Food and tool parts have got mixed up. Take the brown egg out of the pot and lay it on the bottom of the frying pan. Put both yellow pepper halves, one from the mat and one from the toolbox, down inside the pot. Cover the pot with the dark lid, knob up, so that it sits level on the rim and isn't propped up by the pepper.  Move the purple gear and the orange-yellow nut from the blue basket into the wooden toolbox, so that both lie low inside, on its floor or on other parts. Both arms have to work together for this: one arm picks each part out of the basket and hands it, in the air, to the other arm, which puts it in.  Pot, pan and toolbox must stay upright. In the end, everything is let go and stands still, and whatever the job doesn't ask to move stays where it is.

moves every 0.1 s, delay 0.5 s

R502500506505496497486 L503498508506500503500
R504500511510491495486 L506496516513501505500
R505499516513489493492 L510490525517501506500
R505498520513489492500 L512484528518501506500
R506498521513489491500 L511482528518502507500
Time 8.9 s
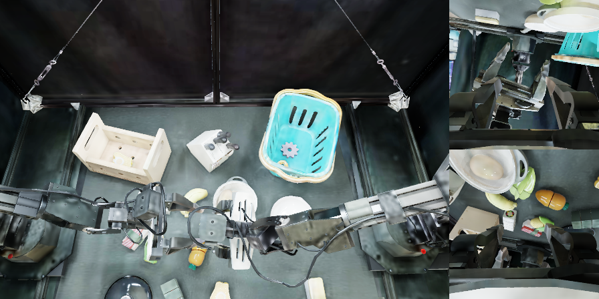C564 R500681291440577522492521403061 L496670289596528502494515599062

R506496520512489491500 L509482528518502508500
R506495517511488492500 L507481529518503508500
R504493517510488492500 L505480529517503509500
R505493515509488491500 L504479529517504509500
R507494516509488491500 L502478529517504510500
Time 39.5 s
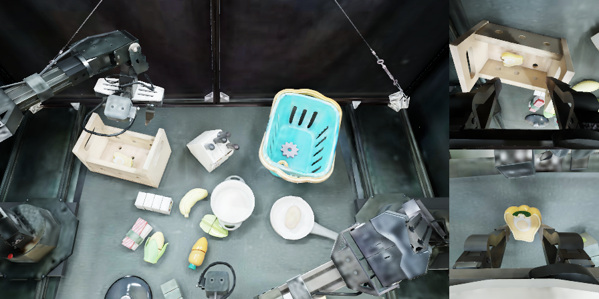C564 R506704236511599498401511499040 L448672356483595475599515492062

R497482518501478501490
R497483522501479501490
R499486525501479501490
R500488529502479500490
R500489532502479500490
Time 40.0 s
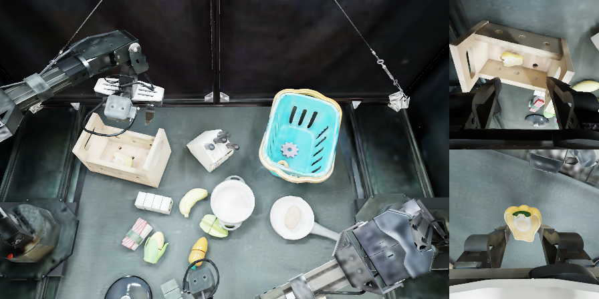C564 R507698240512599504407513465040 L448672356483595475599515492062

R501491534502478500490
R501491536502479501490
R501492537502479501490
R502493536501479500490
R501494534501478500490
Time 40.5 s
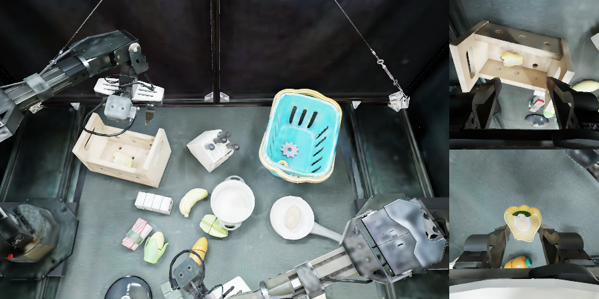C564 R507693250510599510425515436040 L448672356483595475599515492062

R501495532502479500490
R500496530502479500490
R501496529502478500490
R500495530501478501490
R500495533501479501490
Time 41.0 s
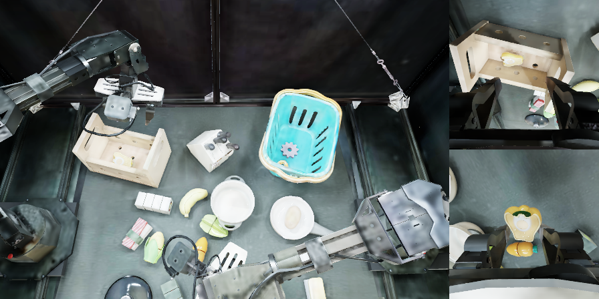C564 R508691266507599516451517414040 L448672356483595475599515492062

R502496538502479500490
R502497541502480500490
R500498528501487501490
R500499526501487500490
R501499528501482500490
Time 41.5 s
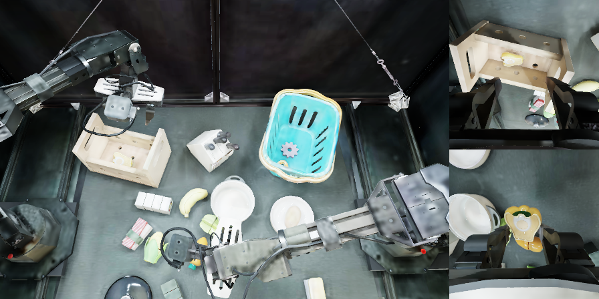C564 R509689279502598520484520403040 L448672356483595475599515492062

R501500531502479500490
R500500533502480500490
R500501528502479500490
R500503525501479500490
R499504521501479500490
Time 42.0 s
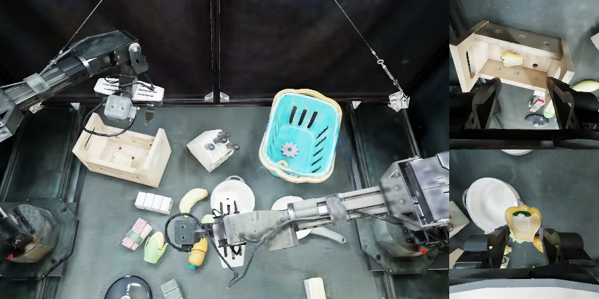C564 R511688293497598522511522403040 L448672356483595475599515492062

R499505518501479500490
R498506513501478500490
R498507510501479500490
R498510507501479500490
R497513504501479500490
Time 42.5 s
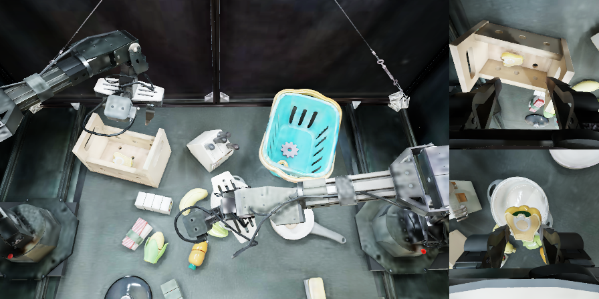C564 R511689306490597523543525413040 L448672356483595475599515492062

R497521503501481499490
R497526503501482499490
R499522502500489499490
R498523502499496499490
R497524503
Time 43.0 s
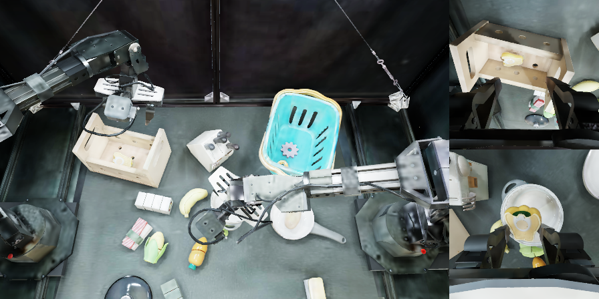C564 R511691311483596521571527434040 L448672356483595475599515492062

R497522502
R498520502
R498520503
R499519502
R499517502
